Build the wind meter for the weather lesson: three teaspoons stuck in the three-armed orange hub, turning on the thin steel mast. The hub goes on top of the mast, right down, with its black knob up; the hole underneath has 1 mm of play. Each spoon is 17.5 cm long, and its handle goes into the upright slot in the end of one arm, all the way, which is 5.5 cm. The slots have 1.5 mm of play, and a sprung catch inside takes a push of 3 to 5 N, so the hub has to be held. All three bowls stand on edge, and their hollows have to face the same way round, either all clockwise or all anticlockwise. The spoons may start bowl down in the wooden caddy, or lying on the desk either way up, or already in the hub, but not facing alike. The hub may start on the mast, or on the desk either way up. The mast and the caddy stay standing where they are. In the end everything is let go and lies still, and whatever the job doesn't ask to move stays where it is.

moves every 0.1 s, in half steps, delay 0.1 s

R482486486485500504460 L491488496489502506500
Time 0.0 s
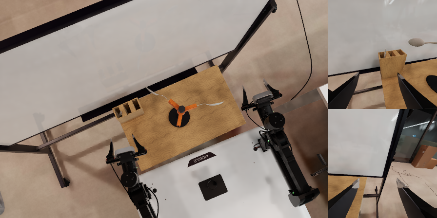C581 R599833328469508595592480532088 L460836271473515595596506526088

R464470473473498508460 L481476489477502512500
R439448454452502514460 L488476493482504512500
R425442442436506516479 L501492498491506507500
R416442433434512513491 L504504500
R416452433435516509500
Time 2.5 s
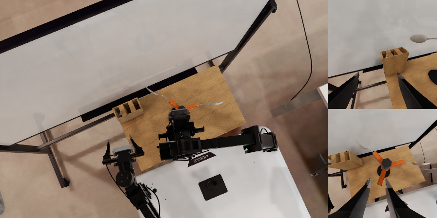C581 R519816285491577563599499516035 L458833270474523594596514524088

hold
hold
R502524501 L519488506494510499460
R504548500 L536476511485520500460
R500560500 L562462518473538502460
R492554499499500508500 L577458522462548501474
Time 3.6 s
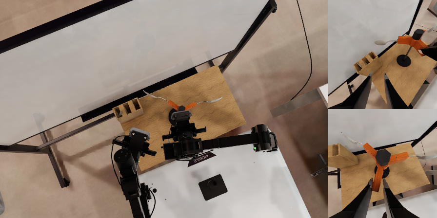C581 R522828286488576564598498521025 L482819277520558579593513467029

R517498496499466502500 L598508501455556503500
R518498499497464501500 L582514496462546501500
R515500500497464503500 L566514494471534501500
R514500504497464503500 L536508492485518500500
R513500506497464503500 L514504493494508499500
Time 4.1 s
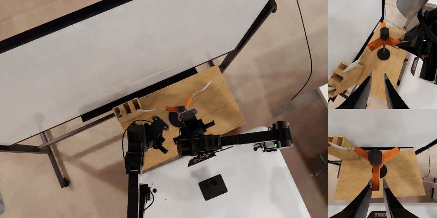C581 R529827287474576560590497543025 L501820279543577548575500434029

R509500508497462503500 L502502494
R509500508497462503500 L502502494
R504500511497462503500 L504502495
R503498512497462503500 L503502497
R500498511497462503500
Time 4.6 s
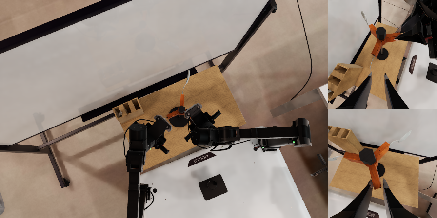C581 R534828291460577550576498565025 L501820278544577546574499432029

R498498510498464504500
R493498506498468504500
R491496505498474504500
R489496500498480504500
R490496498498486504500
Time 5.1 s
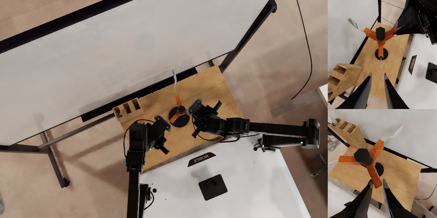C581 R536828295452577541562497579025 L502820278544577546573498432029

R489498495498490506500
R489498495498494506500
R487494494498494506509
R488492493496496505509
R488468493496496505506
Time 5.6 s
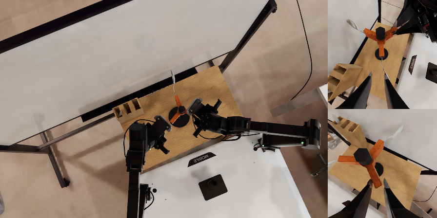C581 R536828295450577539559497581030 L502820278544577546573498432029

R490448493498496506500
R483448495503480519500
R476462496510466528500
R465472496516454539517
R458478497518450545517
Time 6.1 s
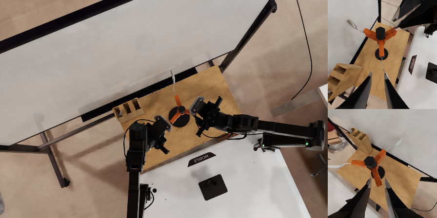C581 R535820296439571536550499586036 L502820278544577546573498432029

R461480494516456539510
R465476491514462534500
R473478491509476524500
R482480492504486515500
R486484492502492510500
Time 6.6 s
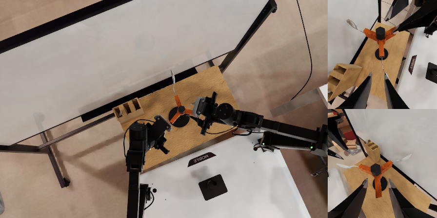C581 R531819297420554526530499595049 L502820278544577546573498432029

R491488492501492509500
R491488492501492507500
R491488492499494506500
R492490494499496506500
R493492495
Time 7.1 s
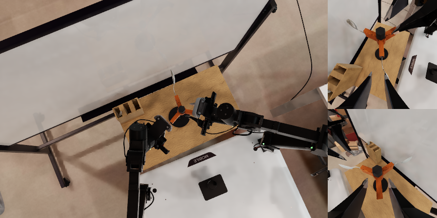C581 R530818296418552524528499596049 L502820278544577546573498432029

R496494498
hold
hold
hold
R482510505500490500500
R464518513500480500500
